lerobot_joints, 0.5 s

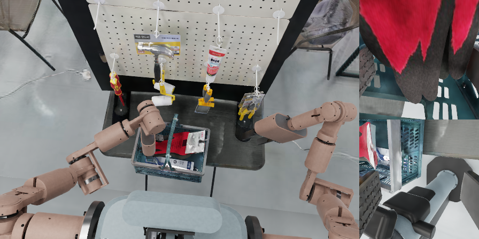R joints -63 77 102 -103 49 130 18, 411 -257 286, 1 51 -86, -2 -86 -51, 65. L joints -118 -103 145 -74 -22 105 20, 392 141 117, -12 3 -99, -97 -20 11, 72. Camera -27 -12 1422, 40 3 -92, 9 -100 1
{"right_j1.pos": -63.3, "right_j2.pos": 76.6, "right_j3.pos": 101.8, "right_j4.pos": -103.5, "right_j5.pos": 49.1, "right_j6.pos": 130.2, "right_j7.pos": 18.0, "right_grip.pos": 79, "left_j1.pos": -118.3, "left_j2.pos": -102.8, "left_j3.pos": 145.0, "left_j4.pos": -73.9, "left_j5.pos": -21.7, "left_j6.pos": 105.3, "left_j7.pos": 20.1, "left_grip.pos": 88}

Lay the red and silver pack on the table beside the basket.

{"right_j1.pos": -75.5, "right_j2.pos": 86.2, "right_j3.pos": 104.7, "right_j4.pos": -100.1, "right_j5.pos": 59.4, "right_j6.pos": 115.7, "right_j7.pos": 15.9, "right_grip.pos": 61, "left_j1.pos": -121.1, "left_j2.pos": -101.9, "left_j3.pos": 143.5, "left_j4.pos": -81.7, "left_j5.pos": -25.4, "left_j6.pos": 112.5, "left_j7.pos": 17.9, "left_grip.pos": 38}
